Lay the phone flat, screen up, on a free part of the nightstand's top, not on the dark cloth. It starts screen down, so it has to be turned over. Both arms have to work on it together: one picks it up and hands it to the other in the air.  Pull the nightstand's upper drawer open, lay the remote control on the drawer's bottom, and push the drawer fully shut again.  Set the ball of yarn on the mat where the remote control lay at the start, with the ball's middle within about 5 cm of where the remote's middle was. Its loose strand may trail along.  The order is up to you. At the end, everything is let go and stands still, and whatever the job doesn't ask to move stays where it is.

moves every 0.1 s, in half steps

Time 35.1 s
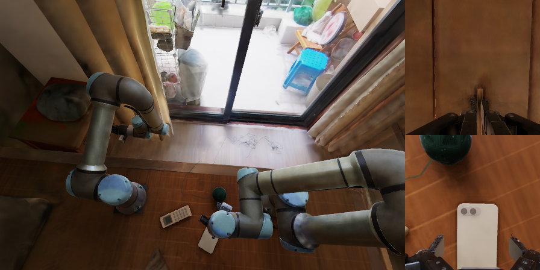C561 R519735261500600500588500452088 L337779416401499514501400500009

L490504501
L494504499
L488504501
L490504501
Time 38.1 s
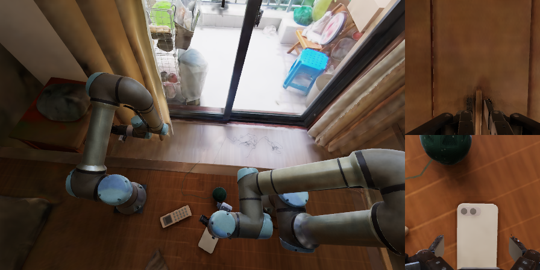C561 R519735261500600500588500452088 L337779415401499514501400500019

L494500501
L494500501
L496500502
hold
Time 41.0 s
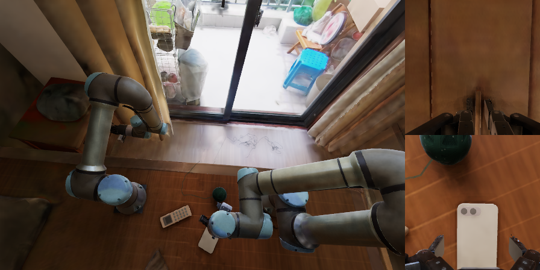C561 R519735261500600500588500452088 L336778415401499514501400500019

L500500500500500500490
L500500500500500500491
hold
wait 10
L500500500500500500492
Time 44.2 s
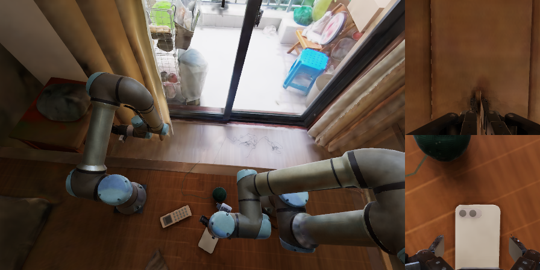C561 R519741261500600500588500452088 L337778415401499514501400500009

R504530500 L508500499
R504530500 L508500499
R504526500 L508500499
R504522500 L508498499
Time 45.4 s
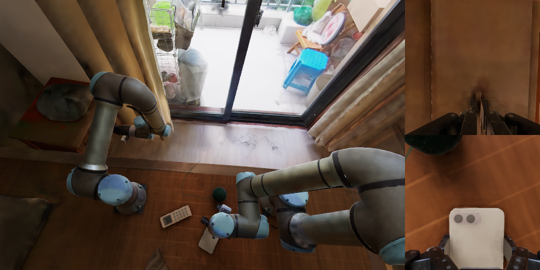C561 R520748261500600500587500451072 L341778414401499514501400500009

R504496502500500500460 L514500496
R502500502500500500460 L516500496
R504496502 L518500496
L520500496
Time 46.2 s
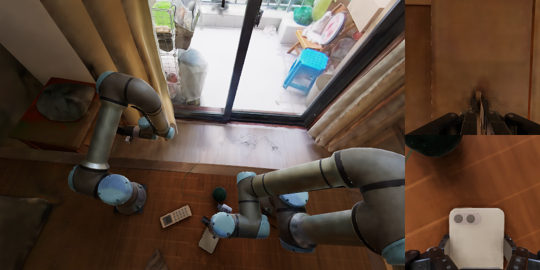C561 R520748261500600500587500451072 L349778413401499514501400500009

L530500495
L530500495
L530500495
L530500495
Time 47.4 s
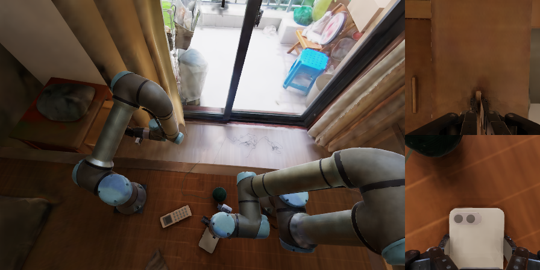C561 R520748261500600500587500451072 L365778410401499514501400500009

L532500494
L532500494
L532500494
L530500495
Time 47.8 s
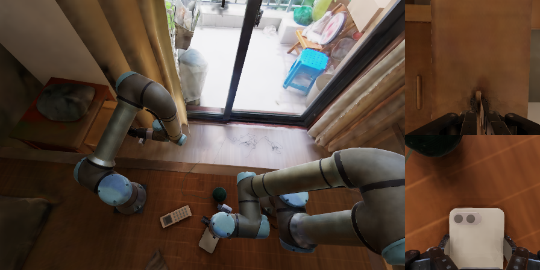C561 R520748261500600500587500451072 L370778409401499514501400500009

L530500495
L530500495
L530500495
L532500494
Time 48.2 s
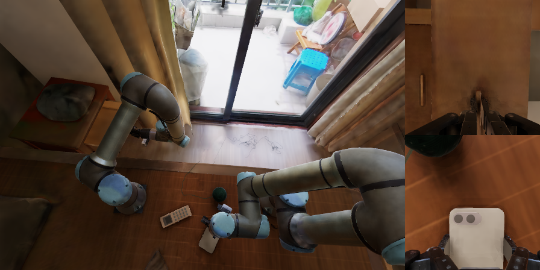C561 R520748261500600500587500451072 L376778408401499514501400500009

L532500494
L532500494
L530500495
L530500495
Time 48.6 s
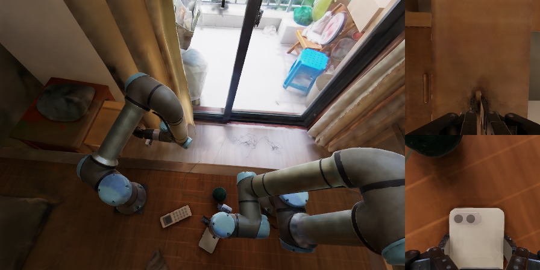C561 R520748261500600500587500451072 L381778408401499514501400500009

L520500496
L514500496
L512500497
L512500497
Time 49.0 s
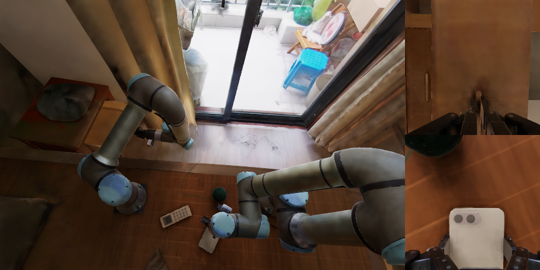C561 R520748261500600500587500451072 L384778407401499514501400499009

L510500497
L506500497500500500540
L504500498500500500540
R500492500 L512494497500500500540
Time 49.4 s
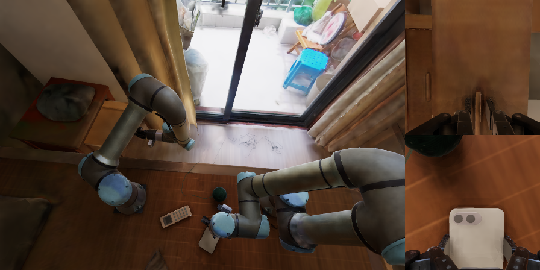C561 R520748261500600500587500451072 L385778407401499514501400499029

R500484500 L520486498500500500540
R500468500 L536472494498500500540
R498460500 L544464493498500500540
R498470500 L532474494500500500527
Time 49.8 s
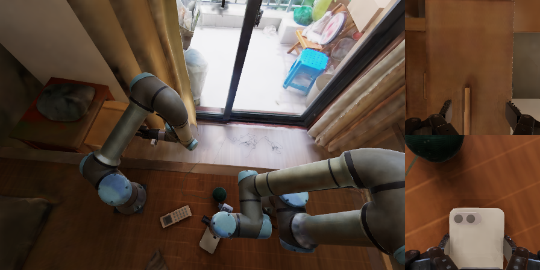C561 R521743261500600500587500451072 L391774406401499514501400500081

R498486498 L514490496500500500514
hold
hold
hold
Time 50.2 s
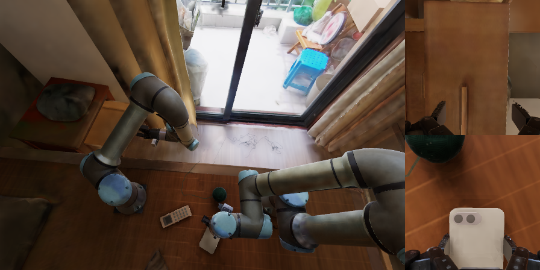C561 R521742261500600500587500451072 L392773405401499514501400500088

hold
R482488504501504506490 L505486491502498500500
R469478508500508514490 L508470483506498497500
R443462514501514524490 L516444466509496495500
R434454518501516530490 L519430458511494491500
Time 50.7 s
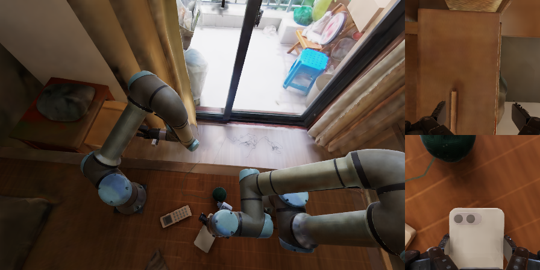C561 R514737262490600501584508447072 L394766401401501512499400496088

R420446523502520534490 L524418447513492488500
R417440529500522536490 L524414443514490484500
R415438534498524536490 L525412437518486482500
R417438533498524538490 L525414437520484478500
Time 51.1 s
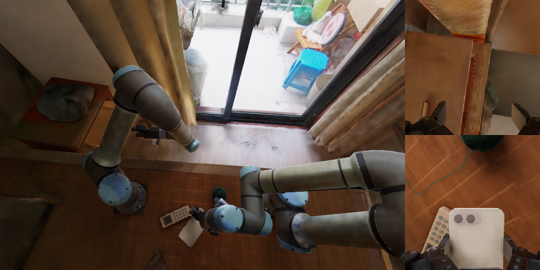C561 R499727267468595503572526436072 L398751391401510505490401486088

R421438535498524538490 L527418437519480476500
R426440537498524536490 L529420436519478472500
R436446537498522532490 L532426442519476470500
R440450535497520530490 L532432448519476468500
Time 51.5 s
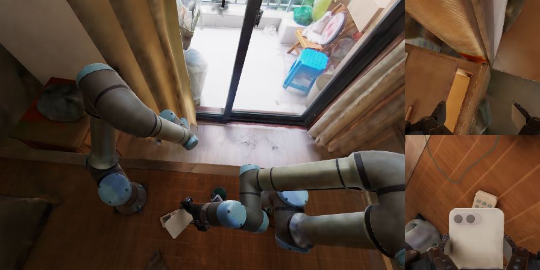C561 R485716274448585508554540426072 L404737379404528493475407472088

R446452536497518530490 L535440456517476468500
R450456536495518529490 L535442458516476466500
R454458535495516527490 L538442462514476466500
R456460535495516527490 L538440465514476466500
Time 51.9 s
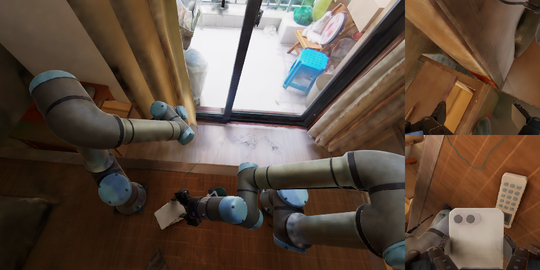C561 R476707280435575513538546420072 L410726372414548483462417458088

R456458537497516528490 L539440469512474466500
R458456537495516529490 L539440471514474466500
R460458541495516529490 L539436475512474466500
R463456542495516529490 L539434475512474466500
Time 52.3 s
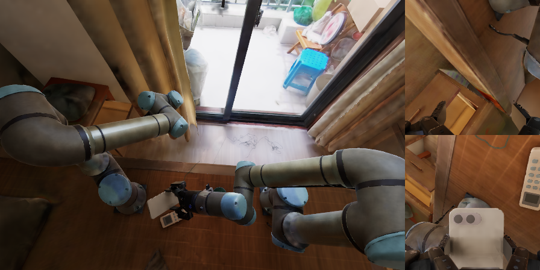C561 R468699287423562518520550416072 L417715367430567475453430445088

R461454545495516531490 L540430477510474467500
R463452546496516533490 L539428475512474464500
R463450550494518535490 L538424476510476465500
R465450550494518535490 L536422476510476465500
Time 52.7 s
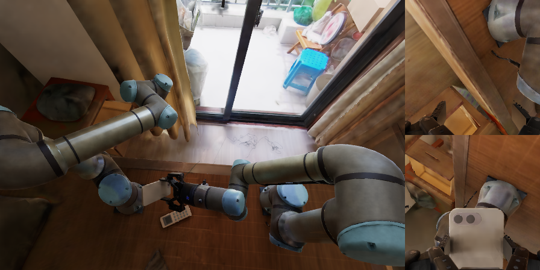C561 R462690296414545525501549413072 L425701362451582470449446433088

R468448554492516537490 L534420476510476467500
R470450556492516539490 L534418476510474467500
R474450555493514541490 L532420476508476467500
R476450555493514541490 L532420476506476467500
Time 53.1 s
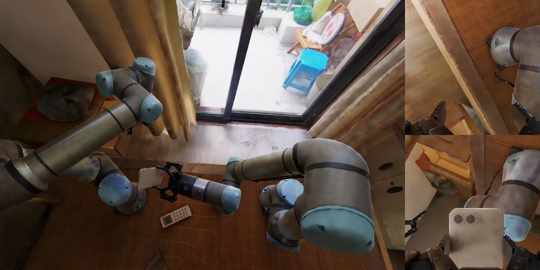C561 R456680305408524532480542412072 L431687358475592469451460423088

R480452557493512541490 L528424477507478469500
R480454555493512543490 L525426475507478471500
R484458552495510543490 L524432477505482473500
R488460552495508543490 L522434477503482475500
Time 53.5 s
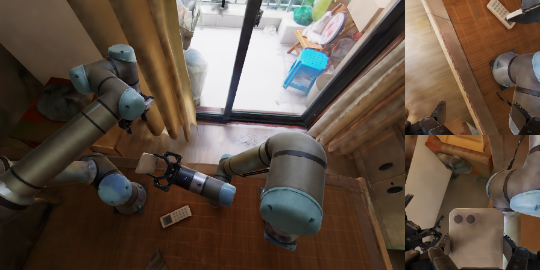C561 R453672315407500538464531412072 L436674353496596471455472415088

R491464549495506543490 L520438480504484477500
R491466547495504543490 L518442480504484477500
R491468543495502543490 L518448482502488480500
R491470545495500545490 L516450484502488480500
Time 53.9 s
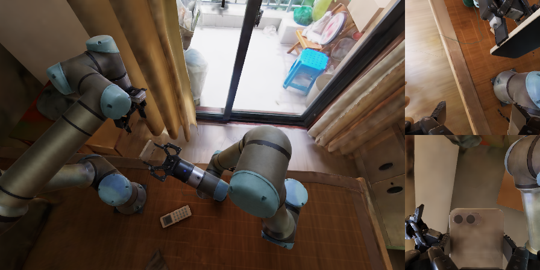C561 R451665324412476540455517412072 L439664350512595472459479411088

R492472539497496545490 L514456484502490484500
R492474539499496544490 L512458485502488484500
R490476535499492542490 L515460486500490486500
R488476536499492542490 L515458486500490484500
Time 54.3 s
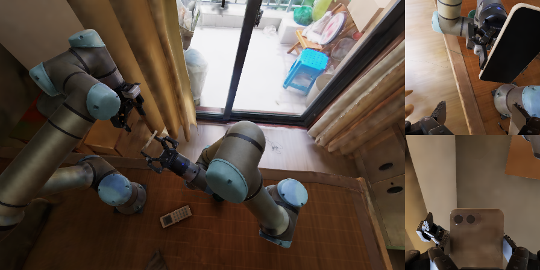C561 R450660331421452538455503411072 L442656347523594474464484408088

R487476532501488542490 L514456484500490484500
R485472530503488542490 L514454482500488482500
R481470528503484542490 L520446480500488480500
R479464527504484540490 L522442479500486478500
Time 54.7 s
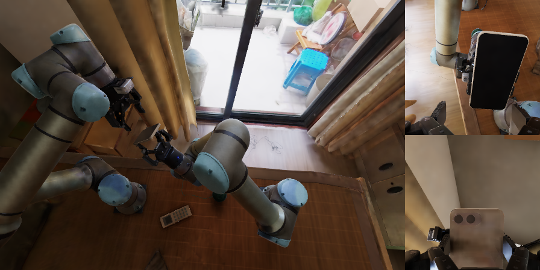C561 R447654336434432531464493407072 L445647343535590476469487406088

R478464523504482536490 L524436477497486476500
R480464518506484532490 L524438477497484474500
R483470512505486524490 L522446479498488478500
R487474510504490516490 L518456484498490482500
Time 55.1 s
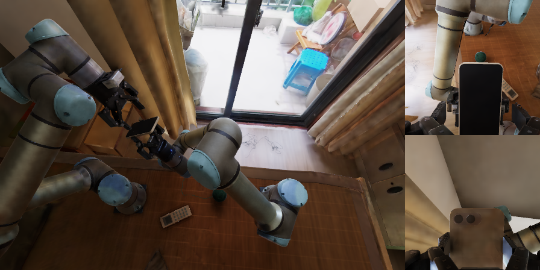C561 R443647339445419523475490404072 L449637339550584478475490404088

R494488505501496508490 L511476491499496490500
R496498502 L504488496
R500504500
hold
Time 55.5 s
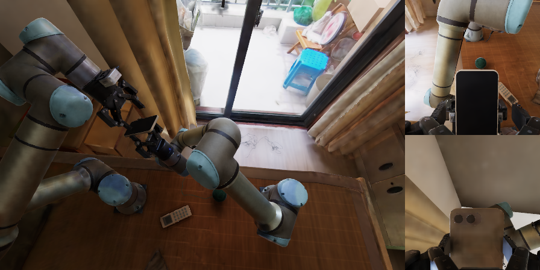C561 R443646339447418522476490403072 L450635339553582479476490403088

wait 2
R491488505
R479474508
R473462509
R475460507
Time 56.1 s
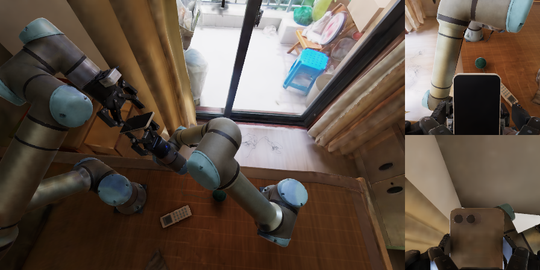C561 R439642341447418522476490403072 L450635339553582479476490403088

R483468506
R486476504
R494484501
R494488501
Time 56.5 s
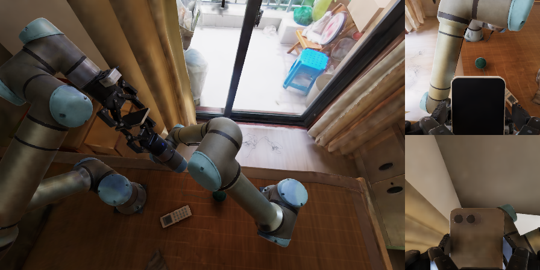C561 R437639341447418522476490403072 L450635339553582479476490403088

R498492500
R500494500
hold
hold
hold
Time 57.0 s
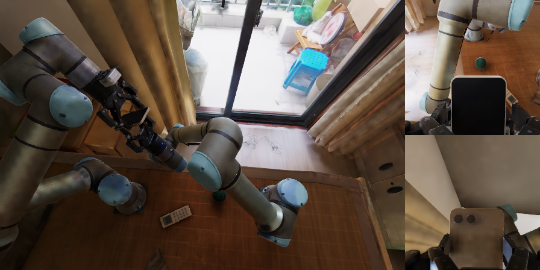C561 R437638342447418522476490403072 L450635339553582479476490403088

L502500500498500500460
L502502500498500500460
L502502502500500500460
L500502500500500500460
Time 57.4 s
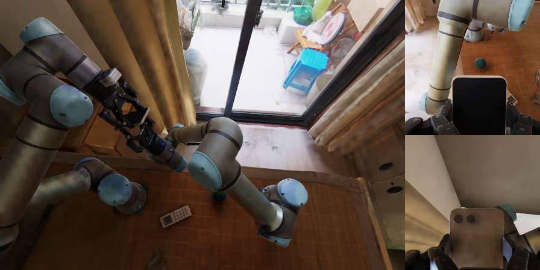C561 R437638341447418522476490403072 L450635339553582478476490403072

L500502500500500500460
L500502500500500500460
hold
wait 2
R500500500500500500517
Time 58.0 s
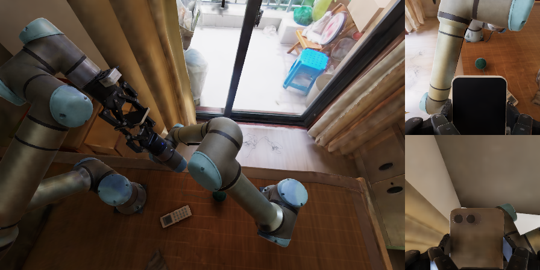C561 R437638341447418522476490403072 L450635339554582479476490403072

R500502500500500500517
R500502500500500500517
R500502498500498500509
hold
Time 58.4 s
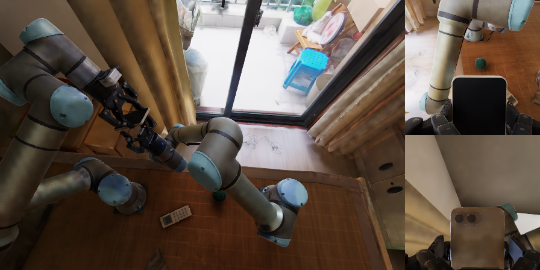C561 R437638342447418522476489403088 L450635339553582479476490403072

hold
L492490503
L485478506
L475462511
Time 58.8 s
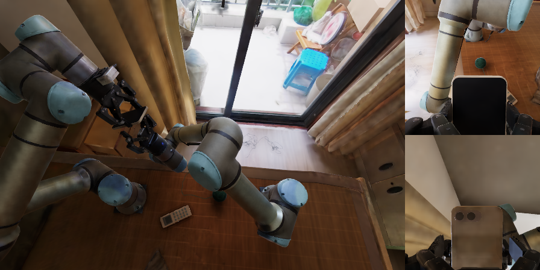C561 R437638341447418522477490403088 L448633339553582479476490403072

L473456513
L483468510
L492486503
hold
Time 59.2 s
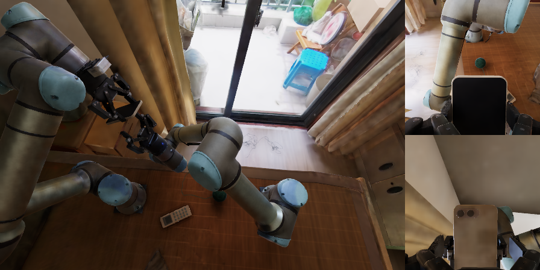C561 R437638341447418522477490403088 L445628340553582479476490403072

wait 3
L496500523506498501490
L477504583521496504490
L442506664541490507490
L389510730556486516490
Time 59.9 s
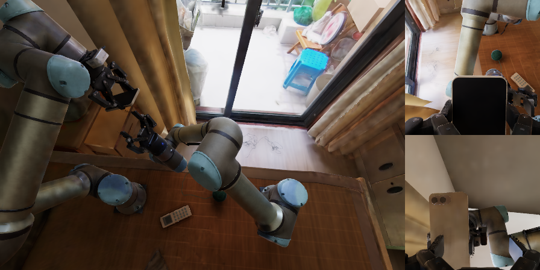C561 R437638341447418522477490403088 L439629359551586494480506402072

L330512759565484527490
L372508667541490522490
L344508650537488526490
L316506639536486530490
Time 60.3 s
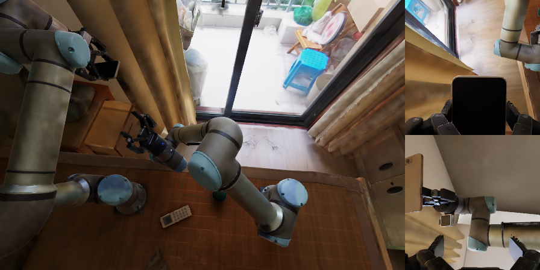C561 R437638341447418522477490403088 L411630393537590524485532406072

L268510655541484540490
L339504589523490528490
L426502537510494513490
L481500510
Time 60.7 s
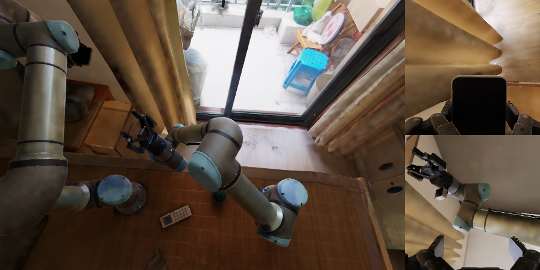C561 R437638341447418522477490403088 L385631409521590539485543411072

hold
hold
hold
L477528513498500504490
L414602538491498511490
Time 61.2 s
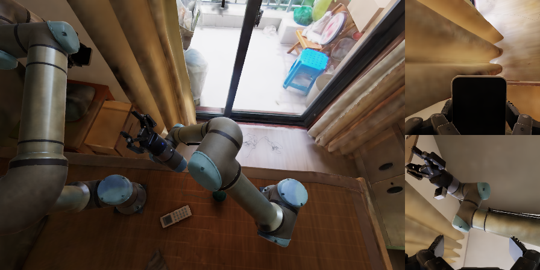C561 R437638341447418522477490403088 L382634411519590539485542411072

L325708552480494520490
L359670536482494516490
L322722506476496517490
L284782460470498517490
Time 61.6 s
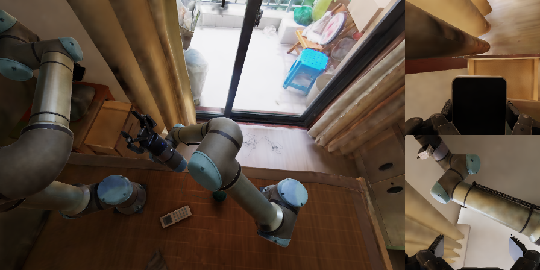C561 R437638341447418522477490403088 L352671416508596527483528406072

L308752455474496515490
L331744408473498511490
L344748369471500507490
L367720376472500505490
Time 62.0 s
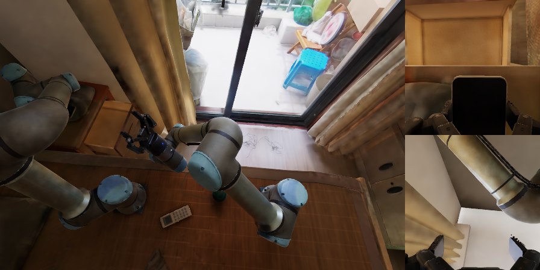C561 R437638341447418522477490403088 L318720398501600508483508402072

L419658390480500502490
L453602421486500500490
L460588430488500499490
L490520483
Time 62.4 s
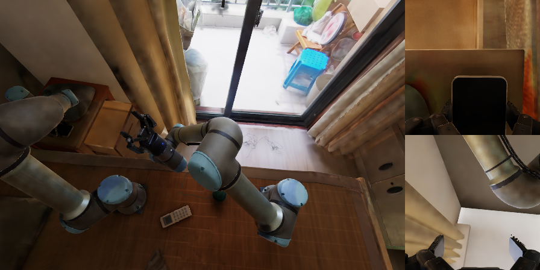C561 R437638341447418522477490403088 L309738384500600500483500401072

L500502500
hold
hold
R498498502500502496500
R488496503499504490500
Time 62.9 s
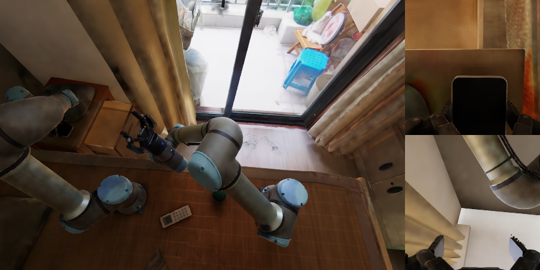C561 R436638342446419522476490403088 L309738384500600500483500401072

R476494505500506478500
R464492504499508470500
R456498503498510460500
R452506501497512452500
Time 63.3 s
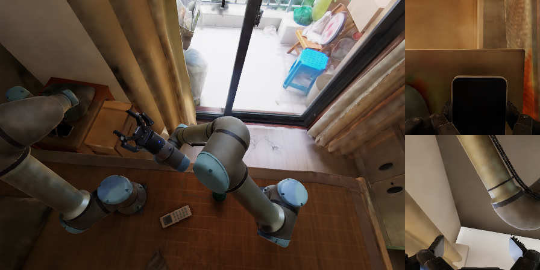C561 R429639343431432527469494405088 L309738384500600500483500401072

R451520495498510444500
R457534491499508440500
R464550484501506437500
R477564476501502436500
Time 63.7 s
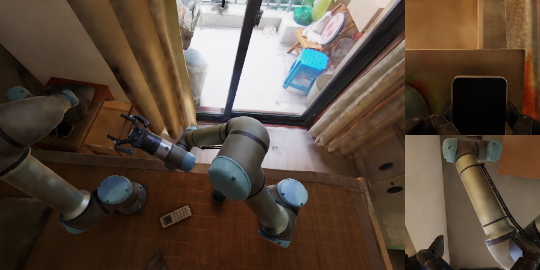C561 R421647341412464531465506407088 L309738384500600500483500401072

R488576469501500437500
R502584464501496439500
R512588460502494443500
R521586457502492447500
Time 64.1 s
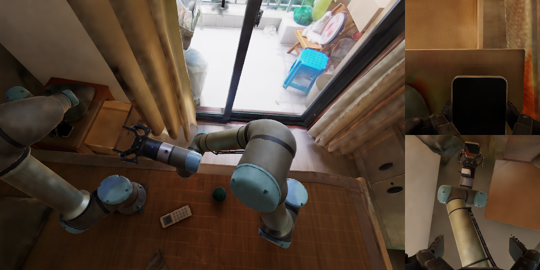C561 R422663335404499529472519406088 L309738384500600500483500401072

R528580459501490454500
R530568460500490462500
R525550471499492474500
R516530482500496484500
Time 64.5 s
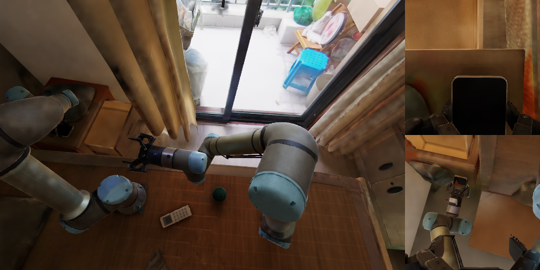C561 R426675328405521523482524405088 L309738384500600500483500401072

R507512491501498494500
R504500496
hold
hold
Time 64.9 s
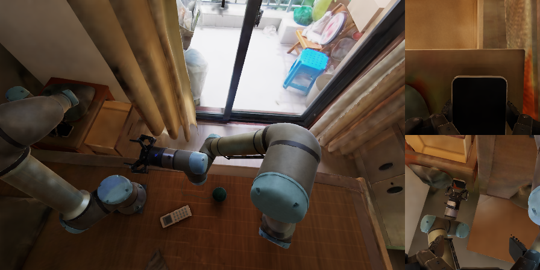C561 R427676327405523523483524405088 L309738384500600500483500401072

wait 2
R504504498500500498500
R513522487501498490500
R527548473500494478500
R545574457498488466500
R566594440497484458500
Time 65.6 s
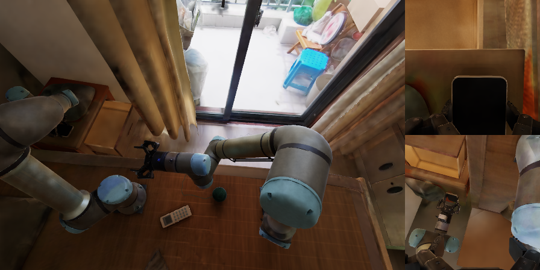C561 R433686322409538518491526404088 L309738384500600500483500401072

R586612426497480452500
R605622412494478450500
R622628402492474449500
R635628394490472449500
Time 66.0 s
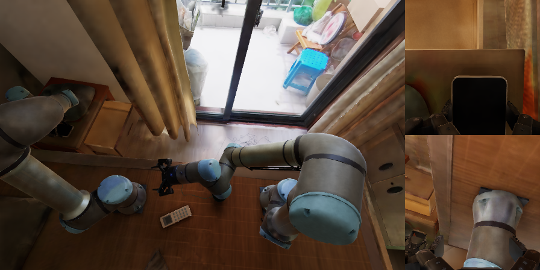C561 R453709305424565504513521403088 L309738384500600500483500401072

R645622393488470451500
R645612393487472455500
R638596402488474461500
R619578416488478469500
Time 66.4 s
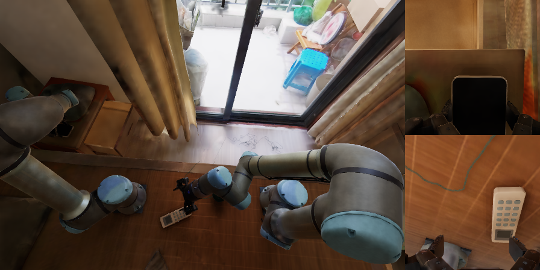C561 R479729287446583486534507406088 L309738384500600500483500401072

R595556435489482477500
R560534459492490487500
R526514483497496494500
R506504495
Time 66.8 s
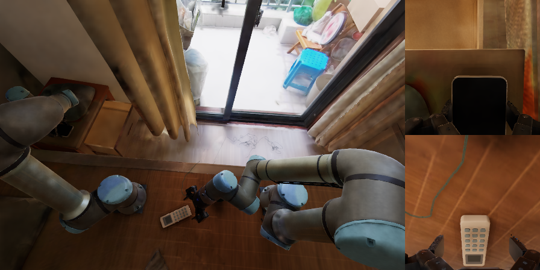C561 R489735280454587480540500409088 L309738384500600500483500401072

hold
hold
hold
hold
R496506500500500500474 L500506500
